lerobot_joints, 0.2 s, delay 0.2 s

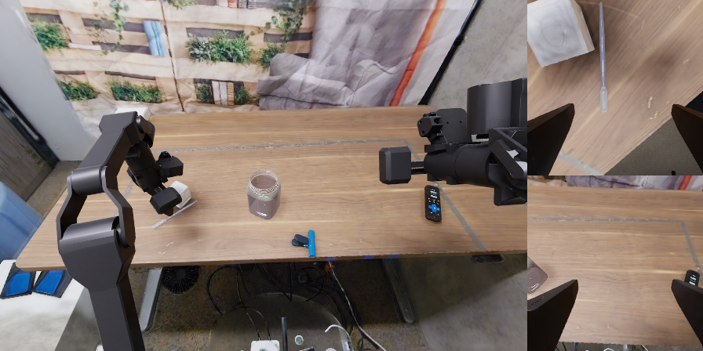R joints 1 70 73 -44 0 0, 351 -242 289, 76 1 -65, 2 -100 1, 86. L joints 10 130 121 -82 1 60, 427 324 100, -3 -2 -100, -77 -64 4, 85. Camera 5 58 626, 70 -2 -72, -5 -100 -2
{"right_j1.pos": 1.3, "right_j2.pos": 69.6, "right_j3.pos": 73.4, "right_j4.pos": -44.1, "right_j5.pos": 0.3, "right_j6.pos": -0.2, "right_grip.pos": 100, "left_j1.pos": 9.8, "left_j2.pos": 130.3, "left_j3.pos": 120.8, "left_j4.pos": -82.4, "left_j5.pos": 0.5, "left_j6.pos": 59.9, "left_grip.pos": 99}

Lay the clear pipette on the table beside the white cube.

{"done": true}
